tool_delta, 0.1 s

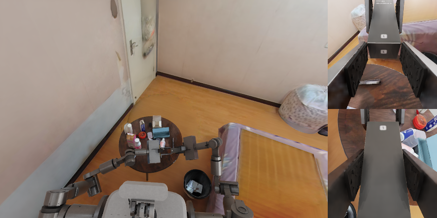R 142 1118 622, -66 71 23, -9 -38 92, 37. L 78 1121 617, 92 32 23, 10 38 -92, 37. Camera 1858, 2 72 69, 100 -3 0

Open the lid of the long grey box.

R500500501500500500489 L497501495500500500496
